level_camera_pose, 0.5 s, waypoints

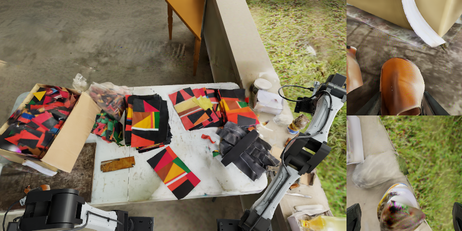R 593 808 564, 21 92 33, 93 -7 -37, 87. L -522 937 241, -36 43 82, 91 0 40, 38. Camera 970, 0 83 56, 100 0 0
R648702391521592533593493463087 L369734310464543582591500540038

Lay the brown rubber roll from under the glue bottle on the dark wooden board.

R648701391521592533593493463087 L370735310464544582591499540033
